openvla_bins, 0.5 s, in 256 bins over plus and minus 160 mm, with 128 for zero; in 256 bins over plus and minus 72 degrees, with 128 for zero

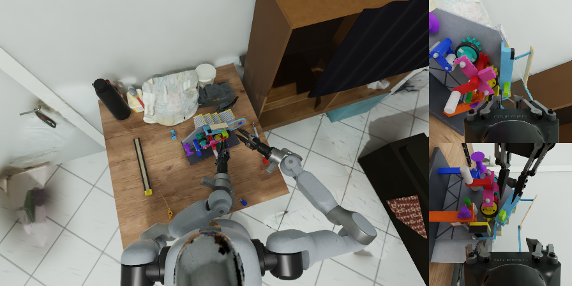R 114 -50 1149, -81 -54 22, -1 -36 -93, 69. L 45 -4 1131, 7 -83 56, 40 -49 -78, 24. Camera 1264, -1 -36 -93

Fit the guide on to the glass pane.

128 128 128 128 128 128 176 128 128 128 128 128 128 59
